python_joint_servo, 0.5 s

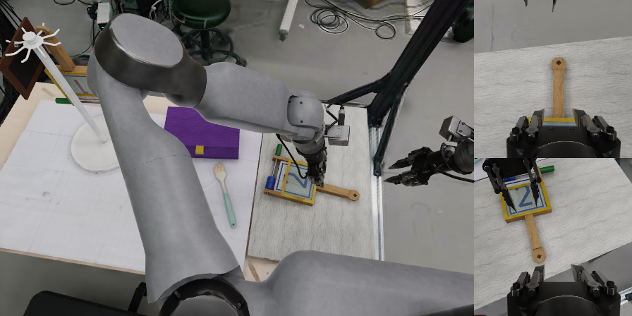R joints 74 41 -133 116 79 -20 -19, 405 -173 131, 15 38 -91, 93 -37 0, 41. L joints 138 61 -82 -104 -66 27 23, 396 -13 68, -2 -39 -92, -99 10 -2, 45. Camera 6 173 872, 46 7 -88, 15 -99 0
right.servo_j([1.293, 0.714, -2.322, 2.024, 1.383, -0.345, -0.338])
right.gripper.move(0.041)
left.servo_j([2.408, 1.067, -1.426, -1.817, -1.157, 0.480, 0.404])
left.gripper.move(0.045)

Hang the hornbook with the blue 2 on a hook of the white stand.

right.gripper.move(0.042)
left.servo_j([2.375, 1.319, -1.346, -1.738, -1.284, 0.611, 0.335])
